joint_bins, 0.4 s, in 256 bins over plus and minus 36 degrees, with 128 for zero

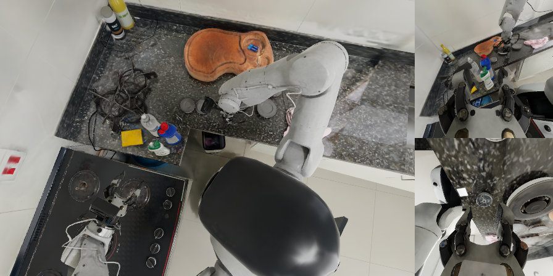R joints -107 66 85 -127 56 7 33, 282 -314 58, -3 -1 -100, 22 -98 0, 54. L joints 113 48 -97 -106 24 -32 64, 399 120 335, 10 -99 -7, -97 -8 -25, 54. Camera 197 -8 1010, 11 -17 -98, -83 -56 0

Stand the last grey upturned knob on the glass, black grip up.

124 127 129 128 127 129 125 117 128 128 128 128 128 128 128 116
